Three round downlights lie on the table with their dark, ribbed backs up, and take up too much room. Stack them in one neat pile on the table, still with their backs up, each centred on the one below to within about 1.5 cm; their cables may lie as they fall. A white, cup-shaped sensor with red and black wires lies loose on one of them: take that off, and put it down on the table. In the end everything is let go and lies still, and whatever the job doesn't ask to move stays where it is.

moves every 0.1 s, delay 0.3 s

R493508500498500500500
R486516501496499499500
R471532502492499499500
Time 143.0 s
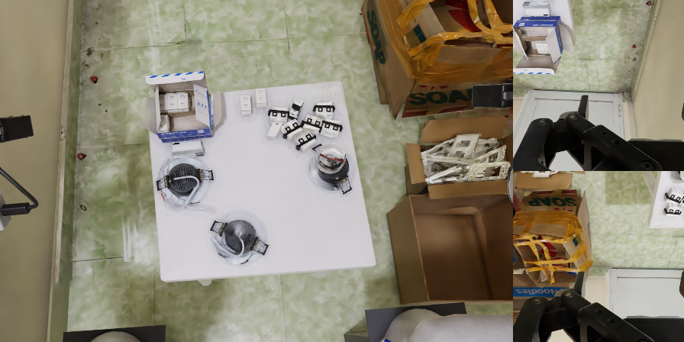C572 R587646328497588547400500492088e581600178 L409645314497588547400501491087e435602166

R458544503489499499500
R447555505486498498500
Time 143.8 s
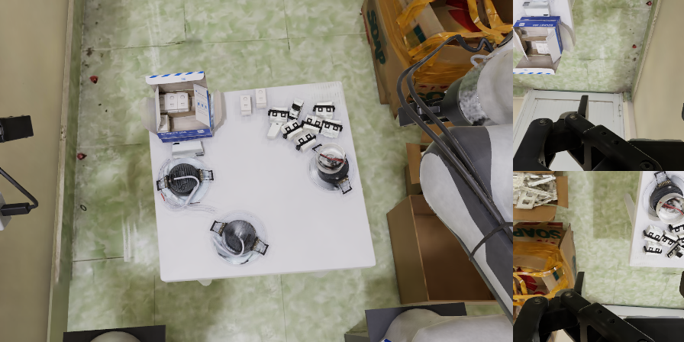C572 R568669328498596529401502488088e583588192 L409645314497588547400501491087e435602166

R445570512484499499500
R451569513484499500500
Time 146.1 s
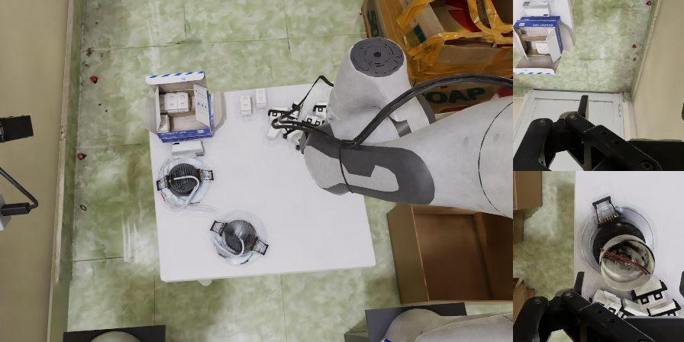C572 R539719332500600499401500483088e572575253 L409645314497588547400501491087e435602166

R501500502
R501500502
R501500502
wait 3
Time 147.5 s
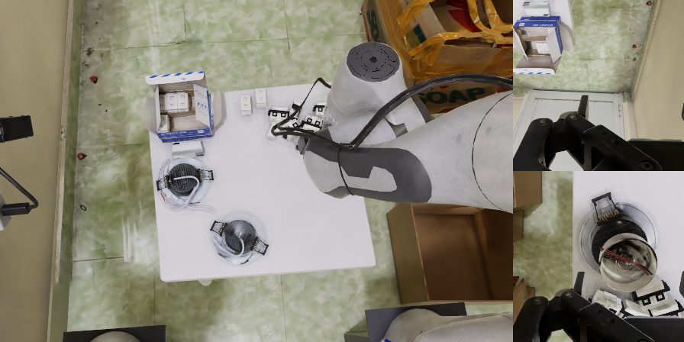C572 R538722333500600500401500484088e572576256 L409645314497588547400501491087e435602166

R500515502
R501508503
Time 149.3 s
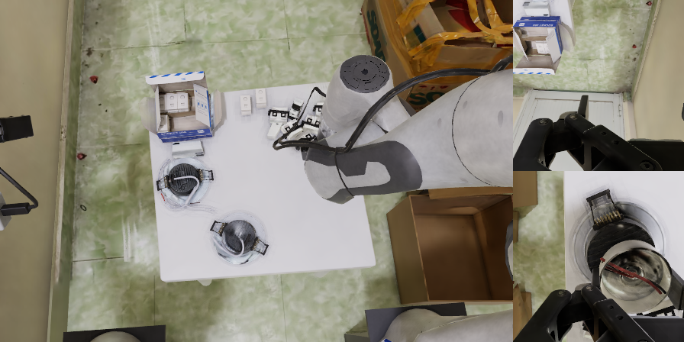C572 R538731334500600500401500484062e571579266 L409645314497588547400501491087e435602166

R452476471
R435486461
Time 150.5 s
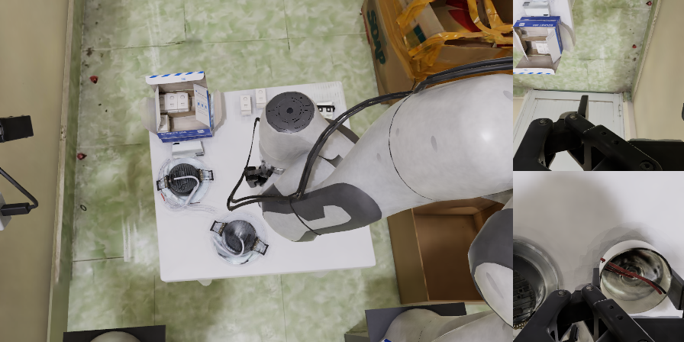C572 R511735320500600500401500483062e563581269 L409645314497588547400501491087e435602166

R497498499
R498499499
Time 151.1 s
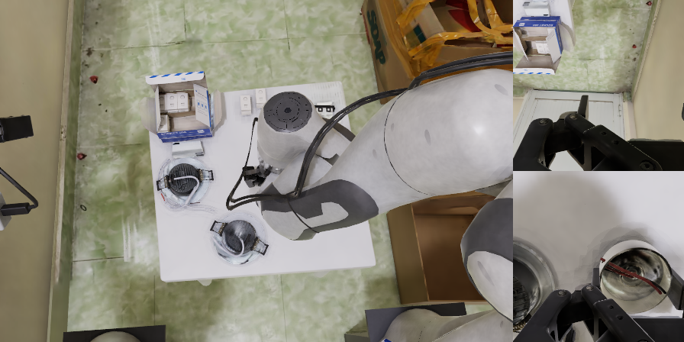C572 R510736321499600499401499483062e562582270 L409645314497588547400501491087e435602166

R499507499
R499507499500500500526
R499506500500501500526
R499503500500501500526
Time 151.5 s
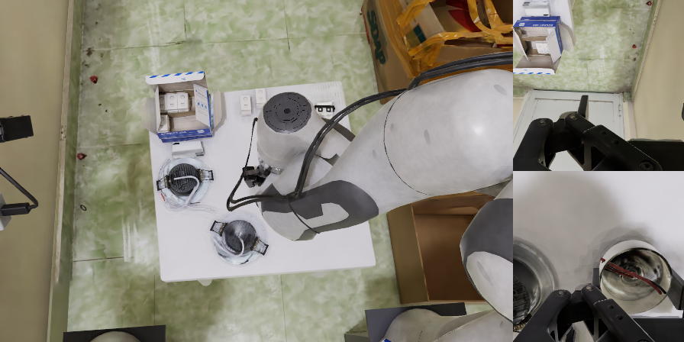C572 R510736321500600500401500484062e562582270 L409645314497588547400501491087e435602166

R499502500500500500520
R499501500500500500511
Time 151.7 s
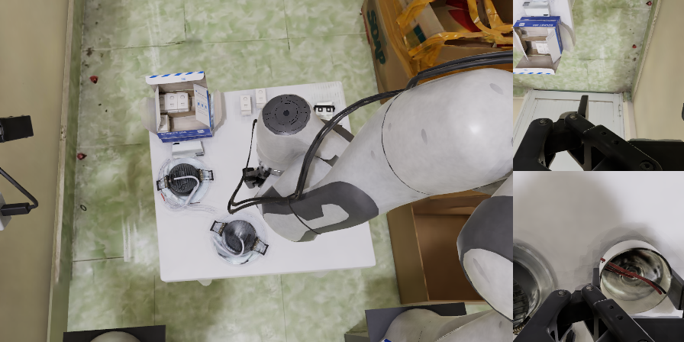C572 R510737320500600500401500484065e562582271 L409645314497588547400501491087e435602166

hold
hold
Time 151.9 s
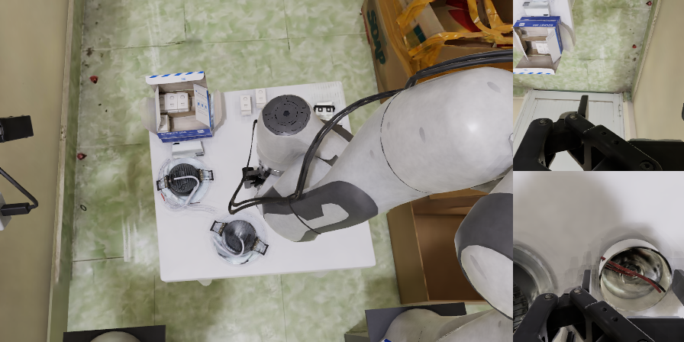C572 R510737320500600500401500484081e562582271 L409645314497588547400501491087e435602166

hold
hold
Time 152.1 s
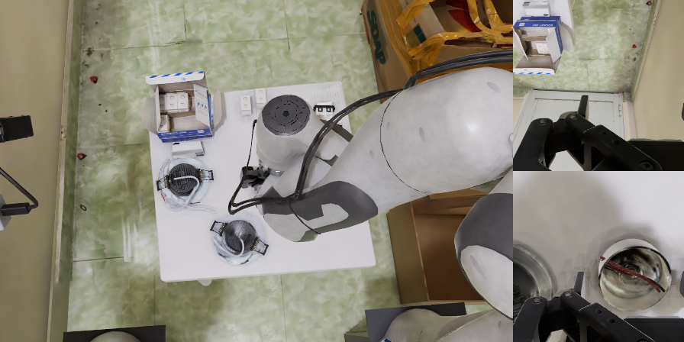C572 R510737321500600500401500484088e562582271 L409645314497588547400501491087e435602166

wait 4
R501488501
R503476501
R520459506
R539444509
R562448514
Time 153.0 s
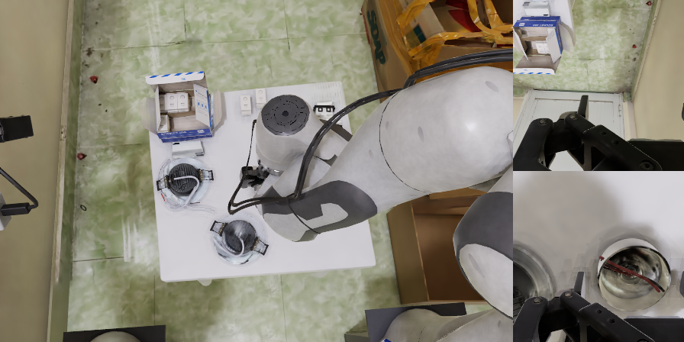C572 R509737321500600500401500484088e562582271 L409645314497588547400501491087e435602166

R578460514
R578478508
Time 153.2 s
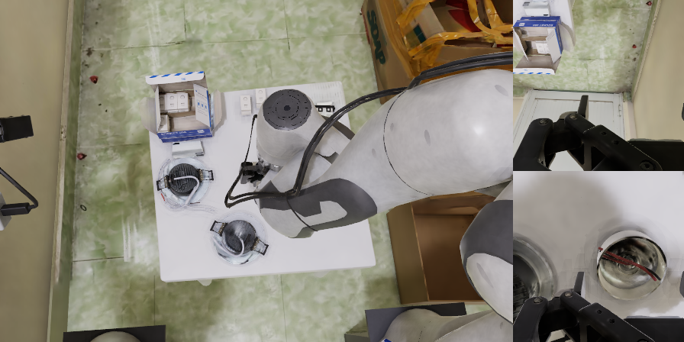C572 R510733323499600500401499485088e563581268 L409645314497588547400501491087e435602166

R572492504
R553501499
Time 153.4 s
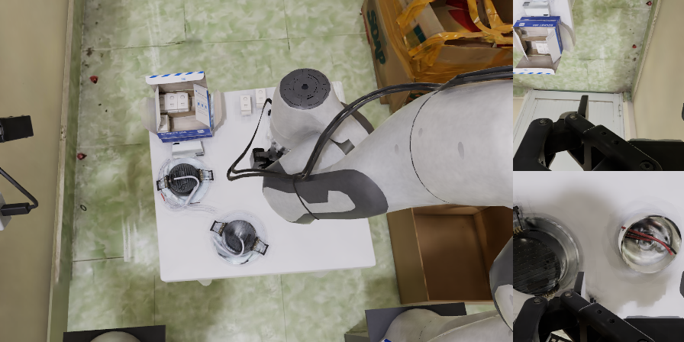C572 R517726327499600501401499485088e567578262 L409645314497588547400501491087e435602166

R537505497
R520504495
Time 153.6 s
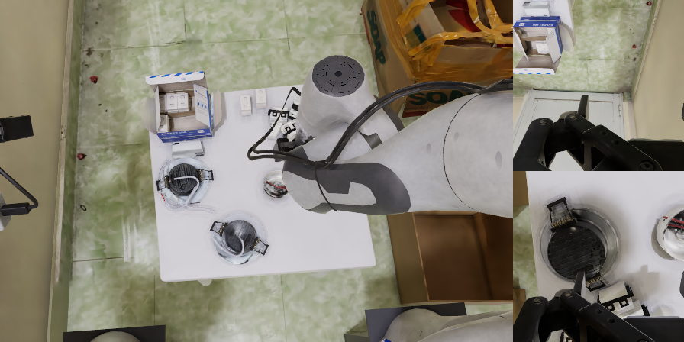C572 R529723330500600501401500485088e570576258 L409645314497588547400501491087e435602166

R510501494
R505500494
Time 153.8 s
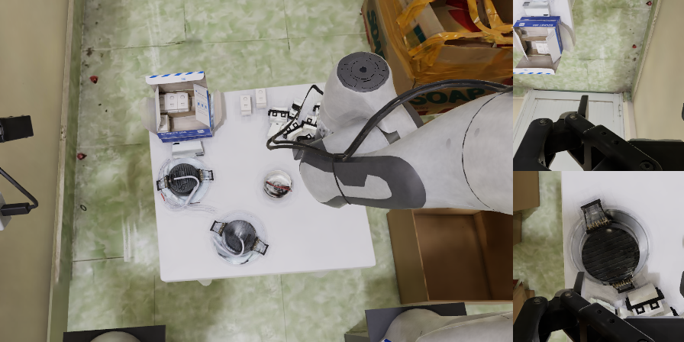C572 R537724331501600500401501485088e571576257 L409645314497588547400501491087e435602166

R504499494
R504499495
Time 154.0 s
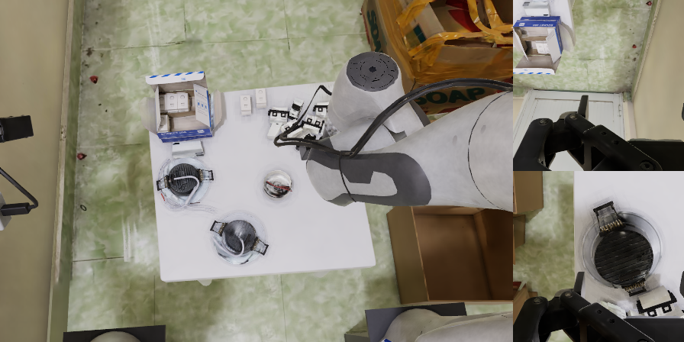C572 R539724331501600500401501486088e572576257 L409645314497588547400501491087e435602166

R504499495
R504499495
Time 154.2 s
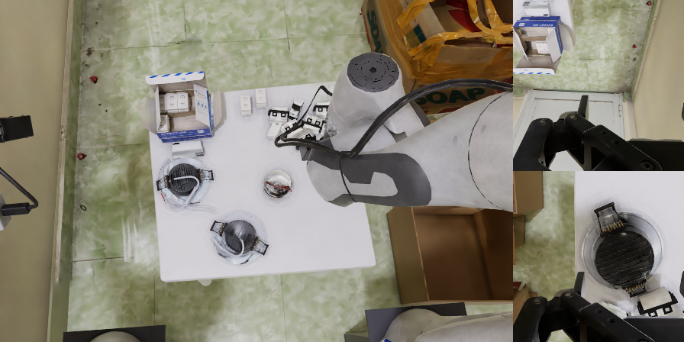C572 R540725331501600500401501485088e572576257 L409645314497588547400501491087e435602166

R504499495
R504499495
R504499495
R503498496
R502497497
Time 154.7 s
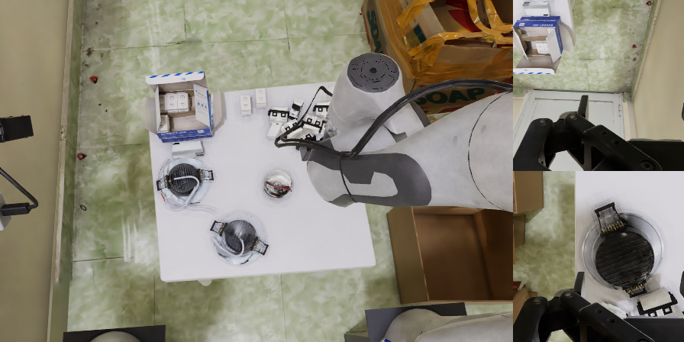C572 R540725330501600500401501485088e572576257 L409645314497588547400501491087e435602166

R501496497
R500496498
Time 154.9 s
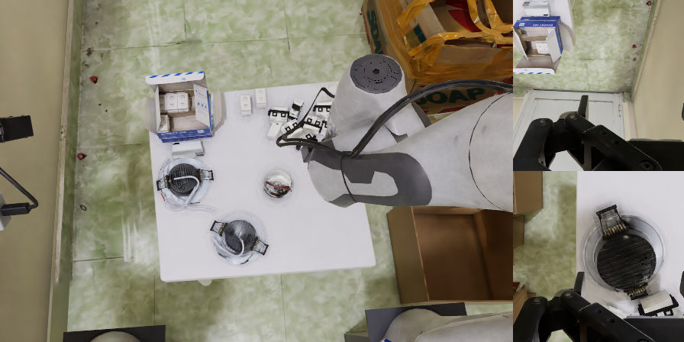C572 R540725330500600500401500484088e572576257 L409645314497588547400501491087e435602166

R500496498
R500496498
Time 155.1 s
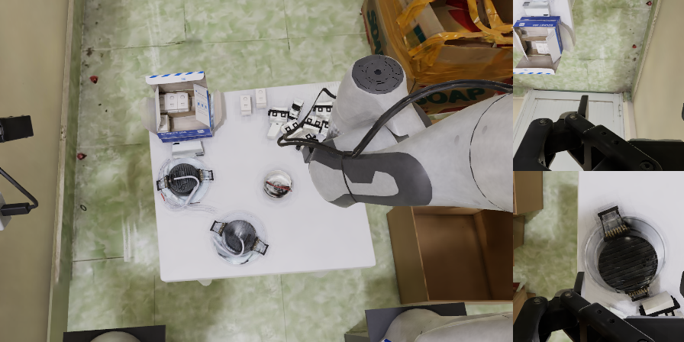C572 R541725330500600499401500484088e572576257 L409645314497588547400501491087e435602166

R500496498
R500496498
R500497498
R500498498
hold
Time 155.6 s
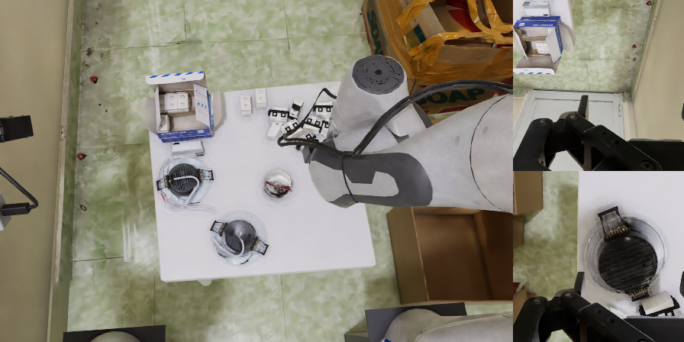C572 R541725330500600500401500484088e572576257 L409645314497588547400501491087e435602166

hold
hold
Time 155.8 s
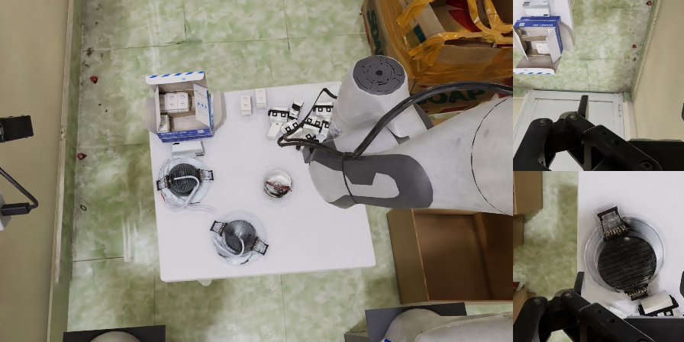C572 R541725329500600500401500484088e572576256 L409645314497588547400501491087e435602166

hold
hold
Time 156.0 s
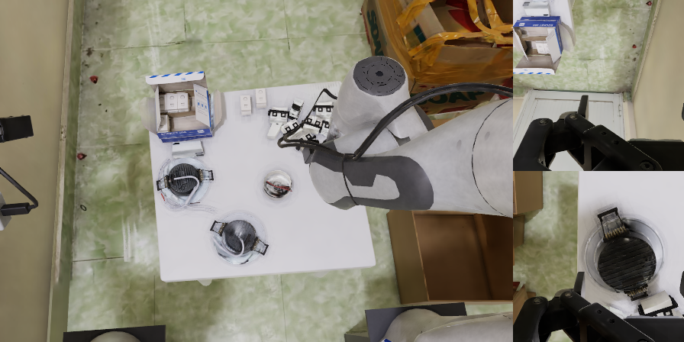C572 R541724329500600500401500484088e572575255 L409645314497588547400501491087e435602166

R498508501
R497516503
R497525503
R497533503
R497535503
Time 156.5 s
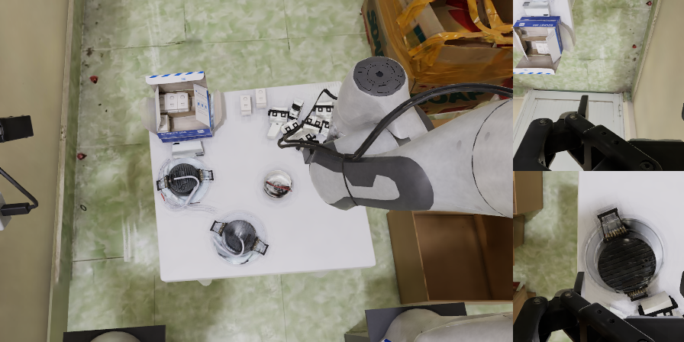C572 R541725329500600500401500484088e572576256 L409645314497588547400501491087e435602166

R498534503
R498529504
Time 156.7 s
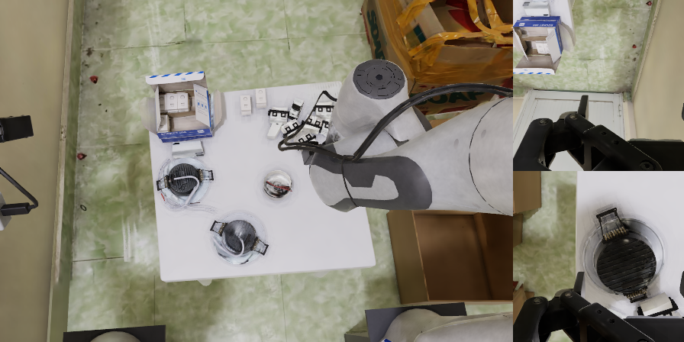C572 R540727329499600501401500483088e572576258 L409645314497588547400501491087e435602166

R499523506
R499517507
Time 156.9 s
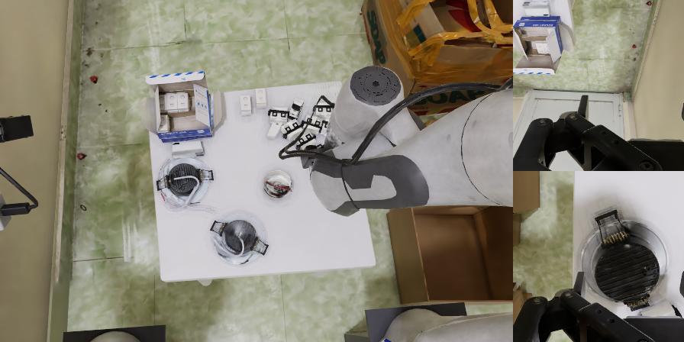C572 R540731329499600501401499483088e571577262 L409645314497588547400501491087e435602166

R498512508
R498509508500501499460
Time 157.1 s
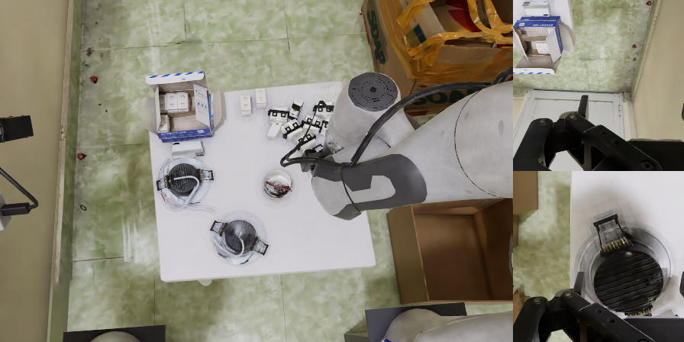C572 R540734328499600500401499483088e571578265 L409645314497588547400501491087e435602166

R498507508500501499460
R498507507500501499460
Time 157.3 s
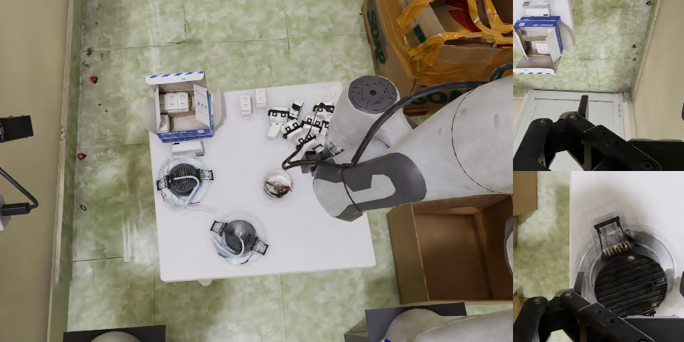C572 R540736328499600500401499483088e571579267 L409645314497588547400501491087e435602166

R498507507500501499460
R498507506500501499460
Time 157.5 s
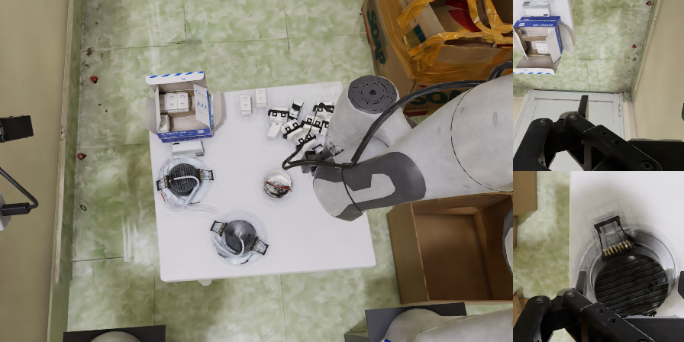C572 R540736328499600500401499483081e571579267 L409645314497588547400501491087e435602166

R498507506500501499460
R498507506500501499460
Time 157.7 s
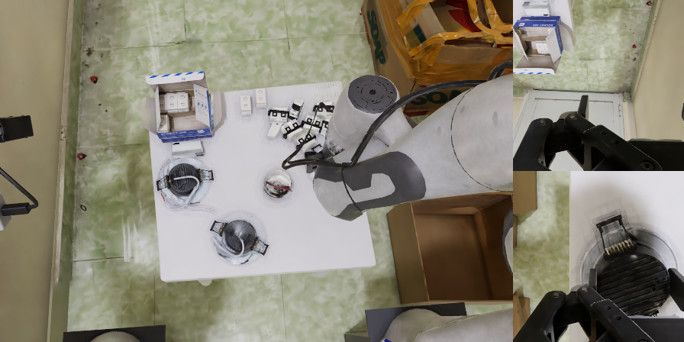C572 R540736328499600500401499483067e571579267 L409645314497588547400501491087e435602166

R498507506
R498507506
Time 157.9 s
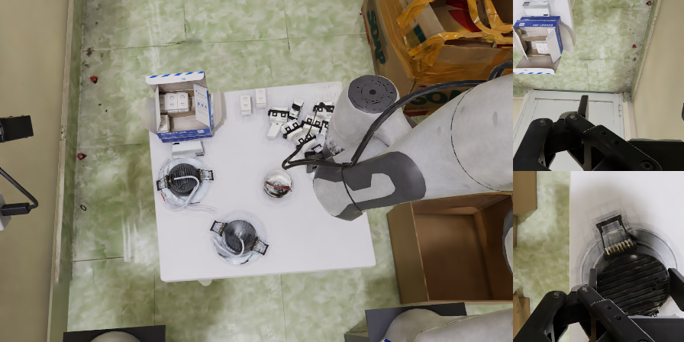C572 R540736328499600500401499483067e571579267 L409645314497588547400501491087e435602166

R498507506
R498507505
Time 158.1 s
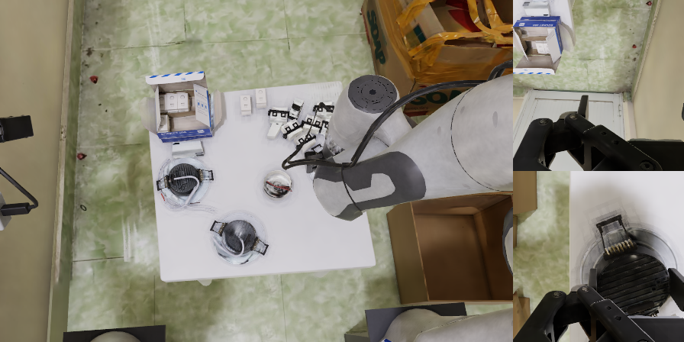C572 R540736328499600500401499483067e571579267 L409645314497588547400501491087e435602166

R499497500
R499487494
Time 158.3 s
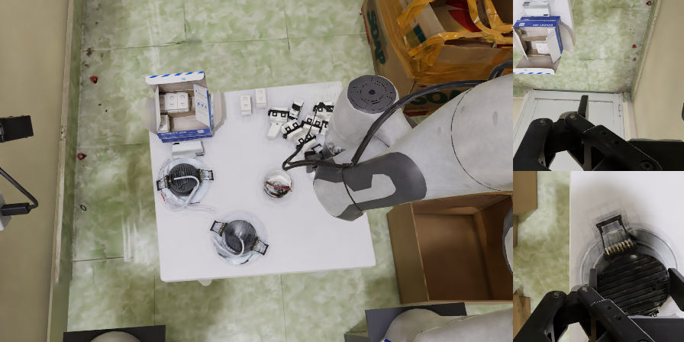C572 R540736329499600500401499483067e571579267 L409645314497588547400501491087e435602166

R489473486499496499490
R480459478499490499490
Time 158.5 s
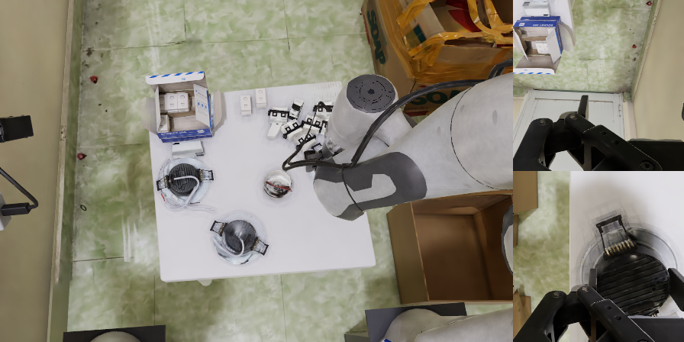C572 R540736329500600501401500483067e571579268 L409645314497588547400501491087e435602166

R463459464499479499490
R452464453500470499490
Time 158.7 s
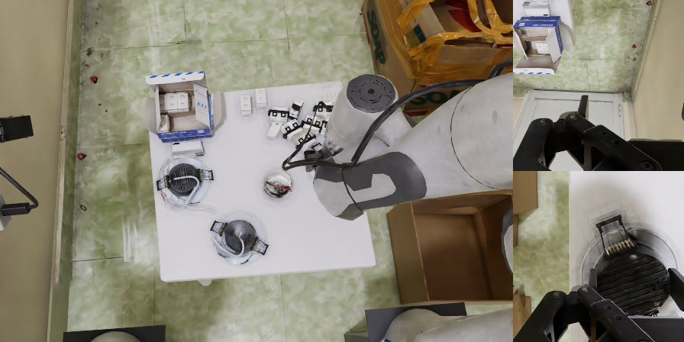C572 R540735329499600501401499484067e571579267 L409645314497588547400501491087e435602166

R445476443500464499490
R443486439500462499490
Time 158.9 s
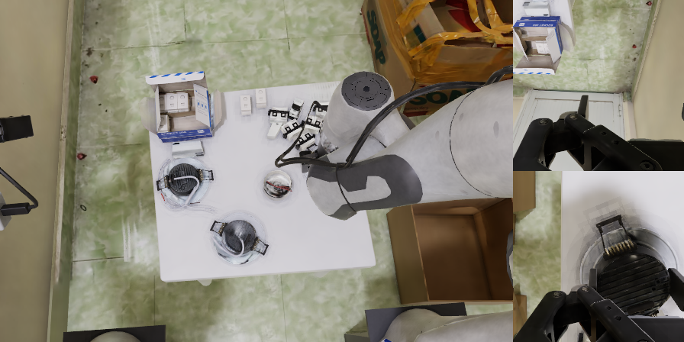C572 R536732327499600500402499479067e570578263 L409645314497588547400501491087e435602166

R444492439499462499490
R444494441499463499490
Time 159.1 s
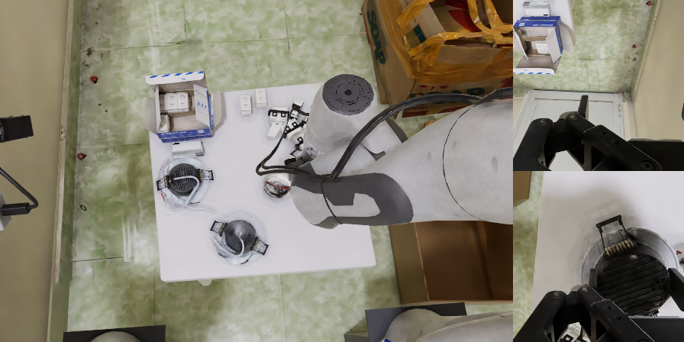C572 R527727322499600500407499464067e569576257 L409645314497588547400501491087e435602166

R448496447499468499490
R449497453499472499490
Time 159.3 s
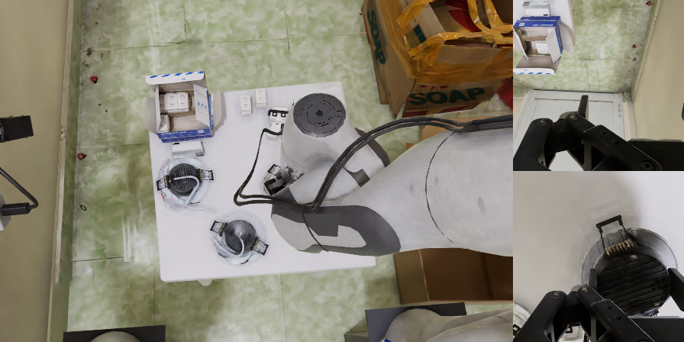C572 R517725314499600501415500447067e567576253 L409645314497588547400501491087e435602166

R456501462499474498490
R462505469499474498490
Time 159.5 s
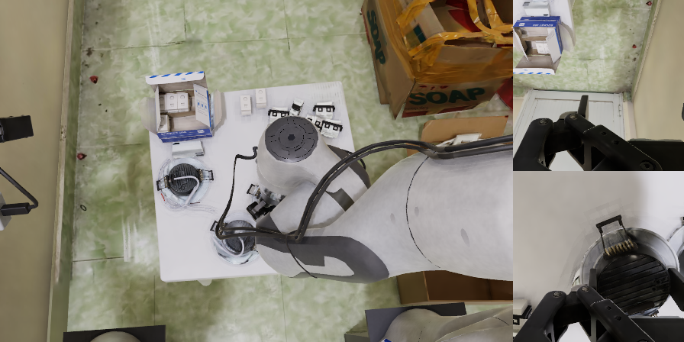C572 R507725305499600501426500432067e565576251 L409645314497588547400501491087e435602166

R473510479498478498490
R481514487498483498490
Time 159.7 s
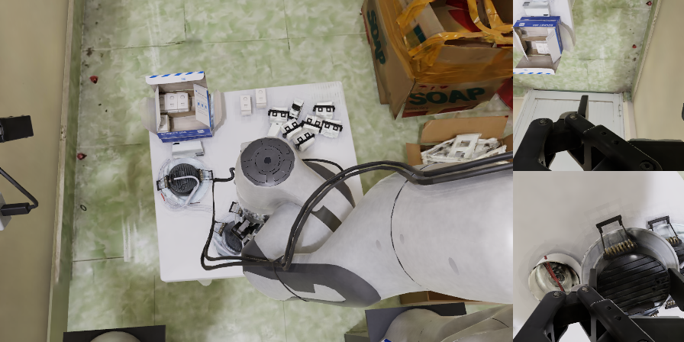C572 R500725298498600501436500423067e564576250 L409645314497588547400501491087e435602166

R488511494498489498490
R492507498499493499490
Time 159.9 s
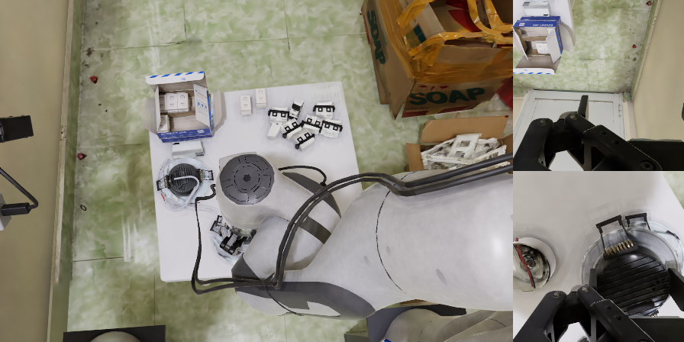C572 R494725293499600502446501416067e562576251 L409645314497588547400501491087e435602166

R493503500499496500490
R495501501
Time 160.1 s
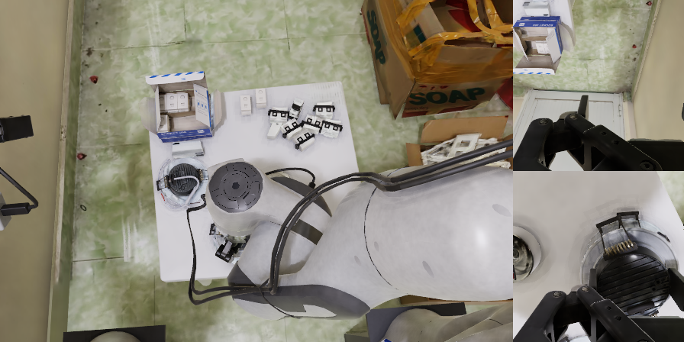C572 R492727291500600501452501412067e561577253 L409645314497588547400501491087e435602166

R496499501
R497499501
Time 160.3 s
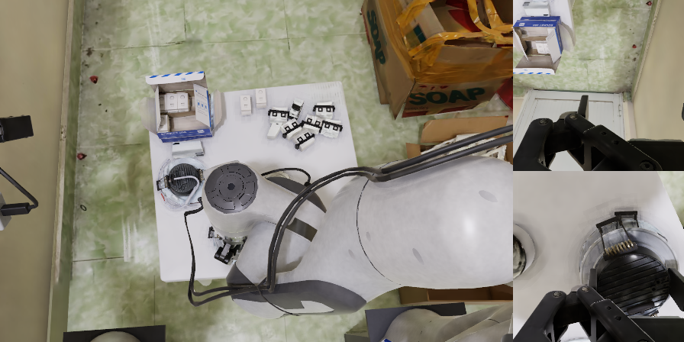C572 R491728291500600500454500411067e560578255 L409645314497588547400501491087e435602166

R497499501
R497499501
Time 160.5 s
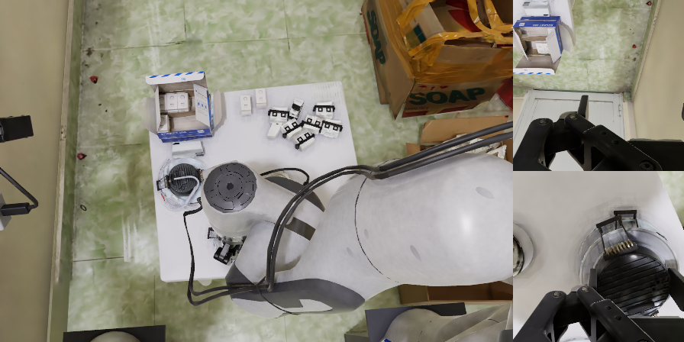C572 R491729291500600500455500411067e560578255 L409645314497588547400501491087e435602166

R497499501
R497499501
R497500501
hold
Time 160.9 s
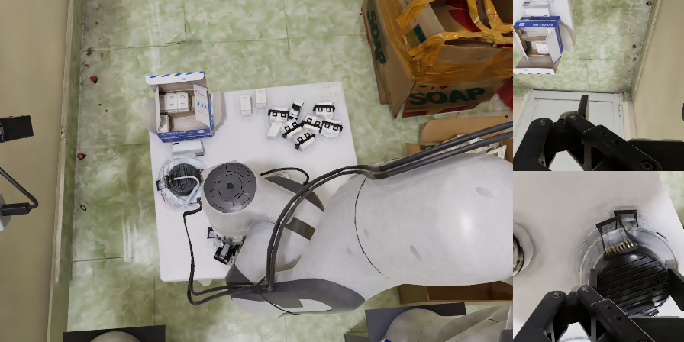C572 R491729291500600500455500411067e560578255 L409645314497588547400501491087e435602166

hold
hold
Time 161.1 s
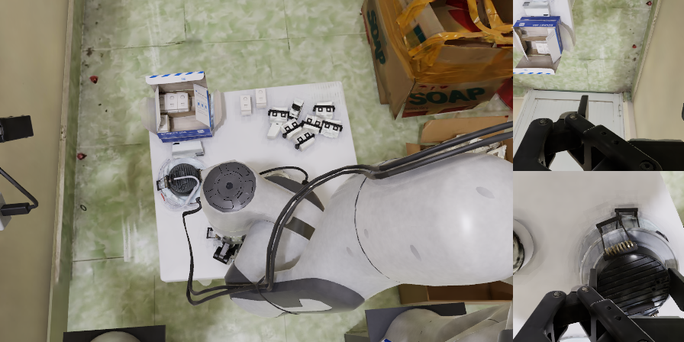C572 R490728291500600500456500410067e560578256 L409645314497588547400501491087e435602166

hold
hold
